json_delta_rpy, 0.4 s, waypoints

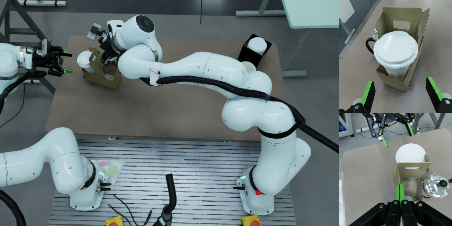R 441 323 252, 14 64 -76, 98 -21 0, 0. L 484 494 153, 19 -87 -45, -98 -18 -7, 89. Camera -249 10 1164, 43 1 -90, 3 -100 0

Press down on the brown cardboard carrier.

{"right": {"position": {"x": 0.9, "y": 17.8, "z": 6.0}, "rotation": {"roll": 0.2, "pitch": -0.1, "yaw": 0.9}}, "left": {"position": {"x": -0.1, "y": 0.0, "z": 0.1}, "rotation": {"roll": -0.1, "pitch": -0.1, "yaw": 0.0}}}
